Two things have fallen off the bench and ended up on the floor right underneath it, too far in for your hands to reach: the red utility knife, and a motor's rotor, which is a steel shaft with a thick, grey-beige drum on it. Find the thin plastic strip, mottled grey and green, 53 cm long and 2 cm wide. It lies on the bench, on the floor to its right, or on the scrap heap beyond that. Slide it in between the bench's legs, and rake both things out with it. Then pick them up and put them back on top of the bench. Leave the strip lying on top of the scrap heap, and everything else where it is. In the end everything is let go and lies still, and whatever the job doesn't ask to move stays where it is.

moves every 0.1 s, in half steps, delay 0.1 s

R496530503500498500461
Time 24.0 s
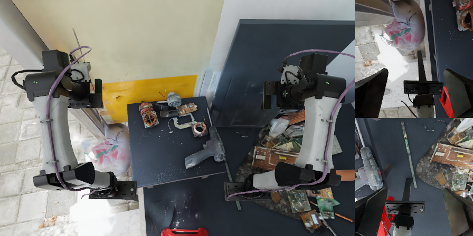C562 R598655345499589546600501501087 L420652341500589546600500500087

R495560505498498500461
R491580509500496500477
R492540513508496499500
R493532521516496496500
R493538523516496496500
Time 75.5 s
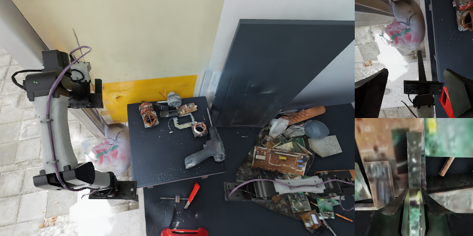C562 R714804278540592495486501401017 L420652341500589546600500500087

R497506496
R497506496
R499506496
R497506496
R500506498
R497506496
R499506496
R497506496
R499504496
R499506496500500498532
R499504496500500498531
R498502498500500500525
R498500512
R496500515
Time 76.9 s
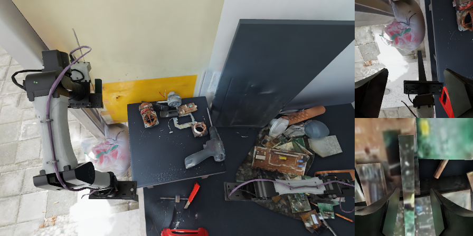C562 R715805276541591495485501401047 L420652341500589546600500500087

R498500510
R497500508
R497464508
R497428508
R488396512500498502500
R492366517500494500500
R493344531501484494500
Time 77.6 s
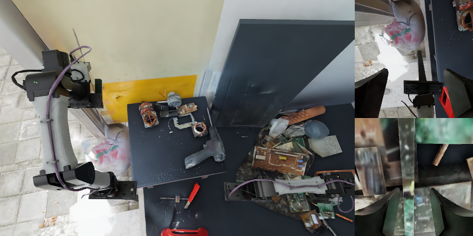C562 R706801276535594495486499401047 L420652341500589546600500500087

R518362528502486488500
R503366536502478486500
R481374547502468488500
R444366559502460490500
R452356570504454485500
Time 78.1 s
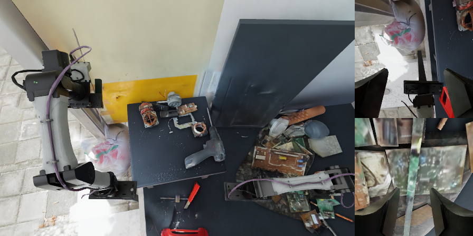C562 R692785282531595498500498400047 L420652341500589546600500500087

R462350572505452479500
R498382553507464479500
R523416531507478481500
R539444515506490483500
R531454507504494485500
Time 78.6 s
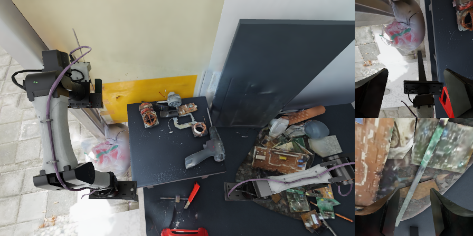C562 R684771291533594506520500402047 L420652341500589546600500500087

R531454507504496485500
R531454507504498487500
R531454507504498487500
R527462506504500489500
R516478502503500493500
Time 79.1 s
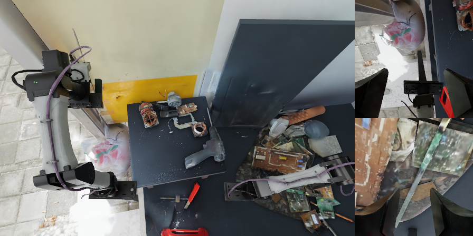C562 R687766292537592508522500402047 L420652341500589546600500500087

R506494499
hold
R499502496
R499502496
hold
hold
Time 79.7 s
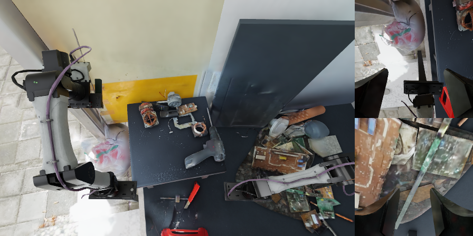C562 R688765292538592509522501402047 L420652341500589546600500500087

hold
hold
R464474519498486500521
R429446539498472502521
R403420555498460502512
R401406571500452500500
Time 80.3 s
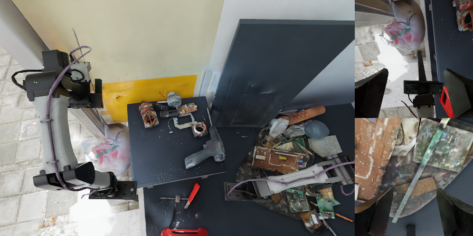C562 R680759294537592512529500404068 L420652341500589546600500500087

R393412570501450504500
R378424561497450508500
R369430556494452513500
R364430552492452515500
R364430550492452515500
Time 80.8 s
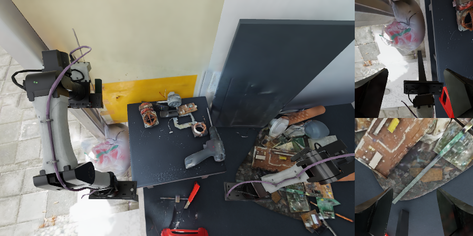C562 R662738309536590525558499419068 L420652341500589546600500500087

R361432545492454515500
R358436539488454518500
R355438534487456518500
R356446523485456518500
R363448514484456516500
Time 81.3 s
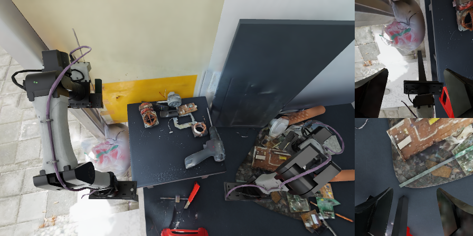C562 R640722322526590535581499442068 L420652341500589546600500500087

R377454504484460515500
R391458498484462513500
R412464495485468508500
R413468489487466506500
R411470485487464506500
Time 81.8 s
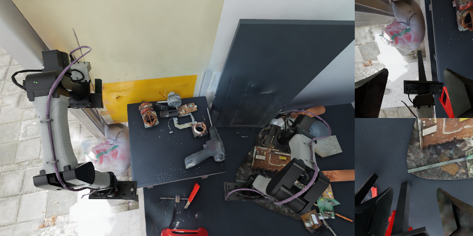C562 R620714325514592536593500464068 L420652341500589546600500500087

R421472485486466504500
R421472483484466504500
R419470484484464502500
R427470485486468502500
R427468483486466500500
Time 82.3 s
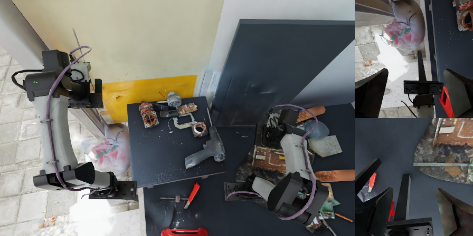C562 R603709326503594535600500490068 L420652341500589546600500500087

R424468479486466500500
R430470480486470498500
R430468478488470498500
R428468478486470498500
R436470479488476498500
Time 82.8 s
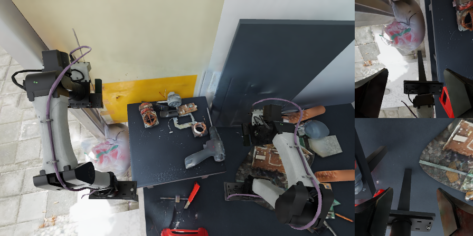C562 R587704326493595532598502517068 L420652341500589546600500500087

R438472475487474496500
R435476469487472494500
R445482470487476494500
R446486464487476494500
R443488458487472492500
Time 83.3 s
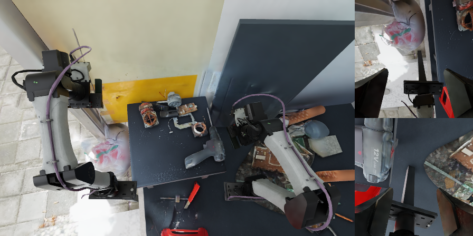C562 R573700323485595528592503540068 L420652341500589546600500500087

R456490462489478492500
R455492458491474491500
R455496452493472491500
R463498457493478491500
R460498451495474491500
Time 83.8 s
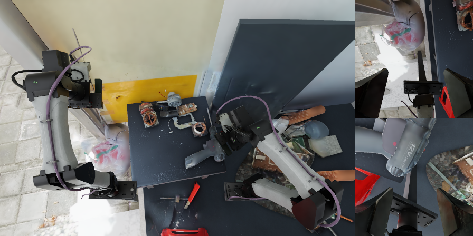C562 R559699316479596521578503563068 L420652341500589546600500500087

R460500447497472490500
R467500452497476490500
R464502451497476490500
R460504451497474490500
R468504458499476490500
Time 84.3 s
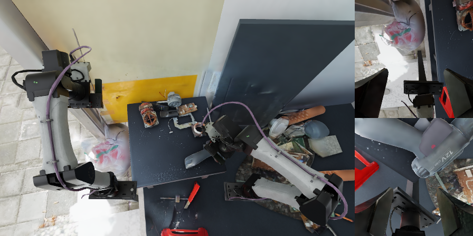C562 R549699307475596515562503578068 L420652341500589546600500500087

R463506457499474490500
R457506456499472490500
R460506463501476492500
R452506463503476493500
R444506462504476497500
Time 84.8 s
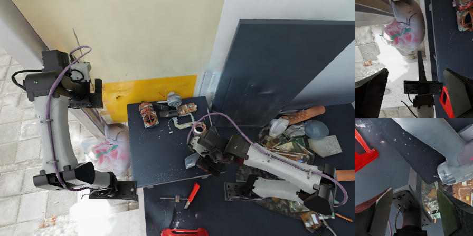C562 R541701296476597507543504590068 L420652341500589546600500500087

R442508464506476499500
R440512460506476501500
R437514457507476503500
R434518451507476503500
R434522449505476503500
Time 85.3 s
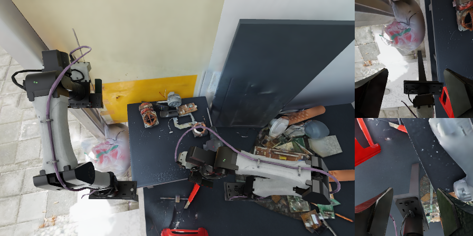C562 R531705285475597501520504598068 L420652341500589546600500500087

R434524447505478505500
R431524445505476505500
R444518460505484505500
R442520460505484507500
R439524454505482507500
